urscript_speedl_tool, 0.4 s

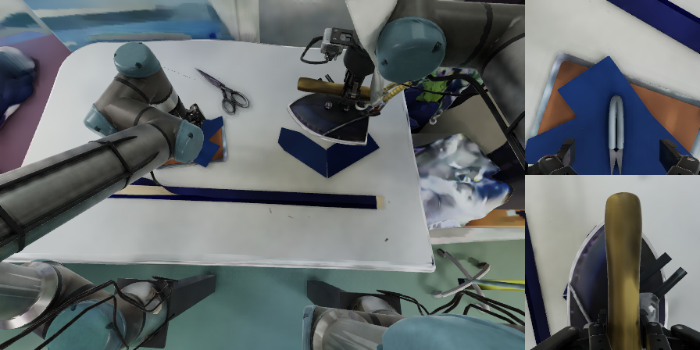R 197 518 381, 1 100 0, 23 0 97, 34. L -253 679 367, 0 100 1, -90 1 -43, 88. Camera 746, -2 95 32, 100 2 0

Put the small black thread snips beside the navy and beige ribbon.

speedl(in_tool([0.000, 0.000, 0.000, 0.00, 0.00, 0.00]), a=5) # right
rq_move(254) # right
speedl(in_tool([0.000, 0.001, -0.002, -0.01, 0.00, 0.00]), a=5) # left
rq_move(0) # left
